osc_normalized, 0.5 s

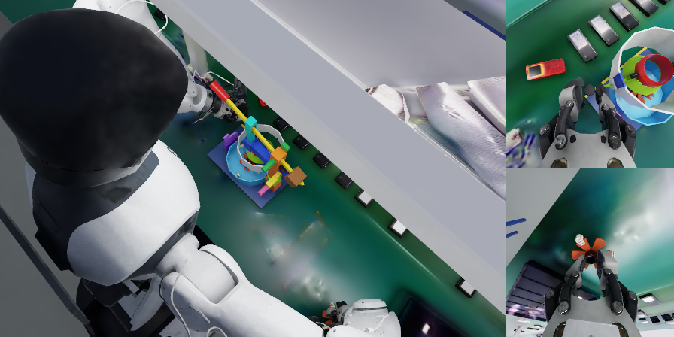R 179 -532 59, -10 8 -99, 63 78 0, 21. L 439 112 113, 61 -50 -62, -63 -78 0, 20. Camera 54 -318 1131, 24 25 -94, 71 -70 0

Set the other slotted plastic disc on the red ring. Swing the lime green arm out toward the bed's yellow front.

[0.000, 0.000, 0.000, 0.000, 0.000, 0.000, 1.00, 0.277, -0.145, -0.021, -0.024, 0.005, -0.322, 1.00]
